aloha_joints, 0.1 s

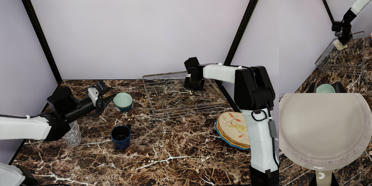R joints 17 130 105 -37 20 31, 543 -308 80, 52 -22 -83, -36 -93 2, 15. L joints -36 77 29 50 14 26, 304 126 258, 64 -77 3, -68 -59 -44, 31. Camera -179 20 667, 76 -1 -65, -1 -100 0
[-0.629, 1.342, 0.514, 0.872, 0.240, 0.458, 0.33, 0.292, 2.269, 1.830, -0.639, 0.357, 0.544, 0.16]

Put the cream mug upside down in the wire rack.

[-0.629, 1.342, 0.514, 0.872, 0.240, 0.458, 0.35, 0.294, 2.254, 1.773, -0.585, 0.340, 0.543, 0.00]
